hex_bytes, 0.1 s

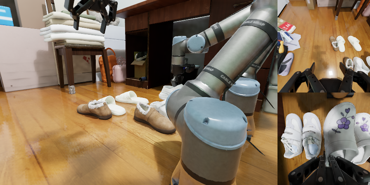R 248 217 861, 5 100 8, -65 9 -76, 11. L -156 -75 473, -35 88 31, 68 1 73, 88. Camera 339, 0 26 97, 100 0 0

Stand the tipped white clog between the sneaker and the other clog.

80280783B800800800FF9800800800800800800000
